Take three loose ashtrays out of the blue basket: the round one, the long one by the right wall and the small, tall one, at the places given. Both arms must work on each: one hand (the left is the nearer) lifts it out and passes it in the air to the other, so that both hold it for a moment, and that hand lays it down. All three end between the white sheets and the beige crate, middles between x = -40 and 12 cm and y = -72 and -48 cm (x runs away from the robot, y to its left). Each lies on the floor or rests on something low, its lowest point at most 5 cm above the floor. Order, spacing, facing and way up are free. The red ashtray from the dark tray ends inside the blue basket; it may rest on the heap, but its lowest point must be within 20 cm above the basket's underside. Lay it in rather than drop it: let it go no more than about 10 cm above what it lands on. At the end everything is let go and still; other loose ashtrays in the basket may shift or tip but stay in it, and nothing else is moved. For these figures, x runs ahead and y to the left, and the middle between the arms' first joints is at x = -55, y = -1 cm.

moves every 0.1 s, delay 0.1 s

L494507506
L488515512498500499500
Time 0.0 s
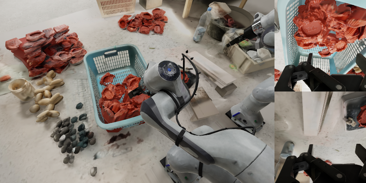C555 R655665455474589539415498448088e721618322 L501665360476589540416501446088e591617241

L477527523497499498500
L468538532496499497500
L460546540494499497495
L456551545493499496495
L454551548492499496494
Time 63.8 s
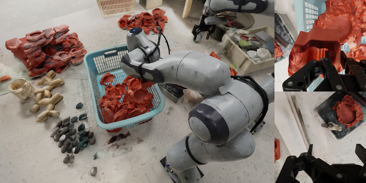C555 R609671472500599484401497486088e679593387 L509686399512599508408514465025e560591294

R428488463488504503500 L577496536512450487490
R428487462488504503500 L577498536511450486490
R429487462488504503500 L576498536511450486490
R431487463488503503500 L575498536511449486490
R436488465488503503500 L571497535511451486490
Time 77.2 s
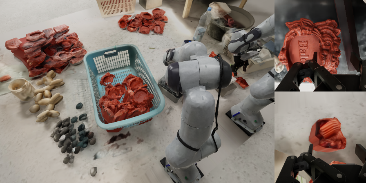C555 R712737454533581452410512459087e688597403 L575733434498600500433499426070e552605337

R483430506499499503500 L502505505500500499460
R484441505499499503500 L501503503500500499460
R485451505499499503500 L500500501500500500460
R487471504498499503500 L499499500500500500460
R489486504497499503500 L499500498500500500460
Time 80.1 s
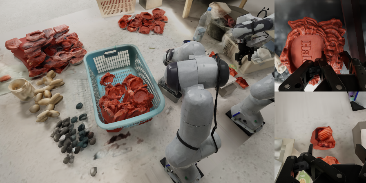C555 R707711456531582452410510458087e690592388 L576735436499600500433500426040e552606338

L494453496500501500490
R501502499 L489432494499503500490
R501502499 L485416492499504499490
R501502499 L476410490499506499490
L470411489500507499490
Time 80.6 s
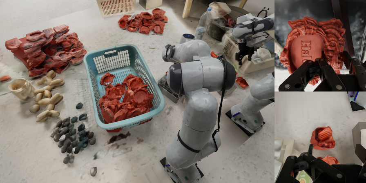C555 R707711456531582452410510458087e690592388 L570721436498600500432499427040e553602331

L459421485500509499490
L451431483499511498490
L443441481499512498490
L438447481499513497490
L435457481499514497490
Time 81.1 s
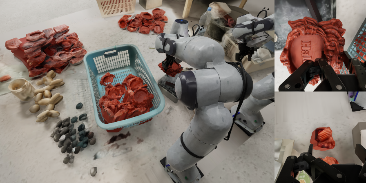C555 R707711455531582451410509458087e690592388 L549697430496600500424497435040e556595317

L435464482500515497490
L433473482500515496490
L433480482500515496490
L431484482500516496490
L431486483500516496490
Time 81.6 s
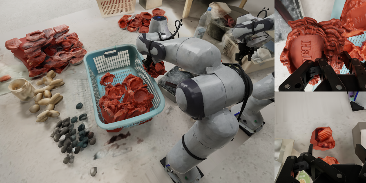C555 R707711456531582452410510458087e690592388 L518690422495600499414495449040e555594312

L430486484500516496490
L430486487500516496490
L428488490500516496490
L426491492500516496490
L425496494500516497490
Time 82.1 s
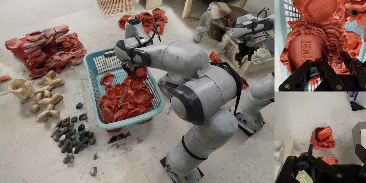C555 R707711456531582452410510458087e690592388 L487688412495600499406495466040e549594311

L425501495500516497490
L427510497499516497490
L429518498499516498490
L437531501499514498490
L444540504500512499490
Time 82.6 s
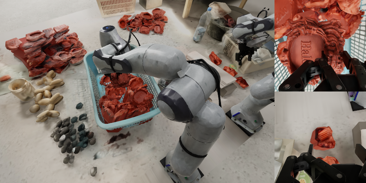C555 R707711456531582452410510458087e690592388 L459693404497600499402497482040e538598315

L459549507500510499490
L472553510500508500490
L484553511500506500490
L492550512501504500490
L496542510501503500490
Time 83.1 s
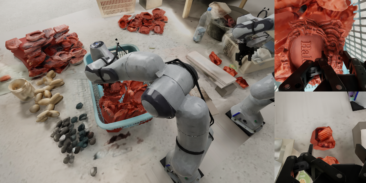C555 R707711456531582452410510458087e690592388 L447714402498600499401498490040e526605322

L498535508
L498524506
L498515506
L498505506
L498499506
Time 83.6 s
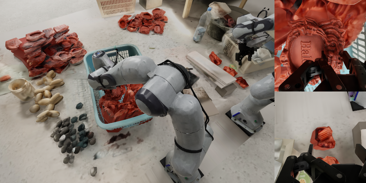C555 R707711456531582452410510458087e690592388 L446727403499600500400499490040e522609325

L500500500500500500490
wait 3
L500500500500500500522
L501500500500500500522
L501500500500500500522
L500499501500500500517
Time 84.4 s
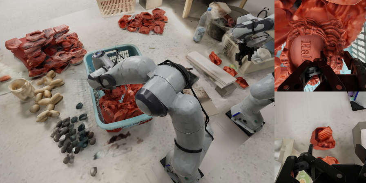C555 R707711456531582452410510458087e690592388 L446728403499600500400499490050e522609325

L500498502500500500505
L500497503
L500497503
L500497503
L500497503
L500497503
L500498502
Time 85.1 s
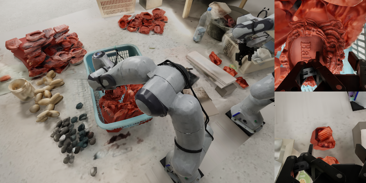C555 R707711456531582452410510458087e690592388 L446728402499600500400499490061e522609325

L501499501
hold
hold
L501495500
L501490499
L501477499
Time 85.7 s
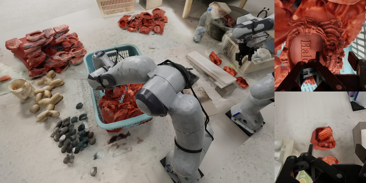C555 R707711456531582452410510458087e690592388 L446727403498600500400498491061e522609325

L502466499
L503451499
L504439498
L504432498
L505429499
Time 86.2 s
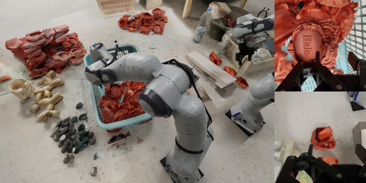C555 R707711456531582452410510458087e690592388 L445713403498600499400498490061e525606323

L505439500
L505451501
L505472502502500498500
L505489503502501497500
L505499503502501497500
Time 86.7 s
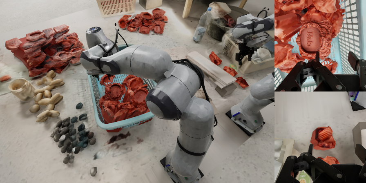C555 R707711456531582452410510458087e690592388 L445692402496600498401496490061e531602319

L505503503502501497500
L505503504502501497500
L505503504502501497500
L504502503502501498500
L502502502
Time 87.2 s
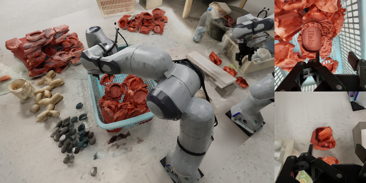C555 R707711456531582452410510458087e690592388 L446692403497600499401497490061e531601319

L501502500
L500502500
L499502499
L498501500
L498500500
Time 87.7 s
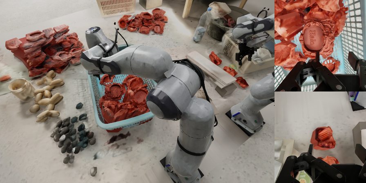C555 R707711456531582452410510458087e690592388 L447692403499600500400499491061e531601319

L498500500
L498500500
hold
hold
hold
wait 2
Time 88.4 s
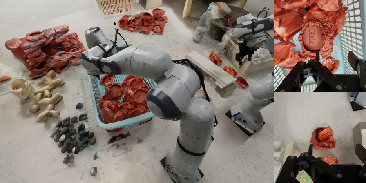C555 R707711456531582452410510458087e690592388 L447692403498600500400498491061e531601319

hold
hold
hold
hold
hold
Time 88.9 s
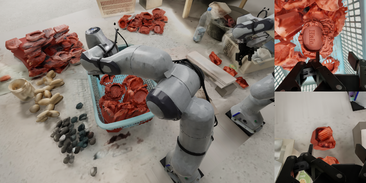C555 R707711456531582452410510458087e690592388 L447692403498600500400498491061e531601319

hold
hold
hold
hold
hold
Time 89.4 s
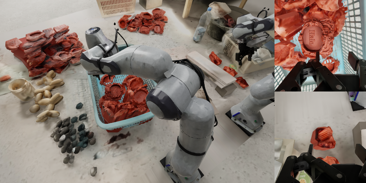C555 R707711456531582452410510458087e690592388 L447692403498600500400498491061e531601319

done
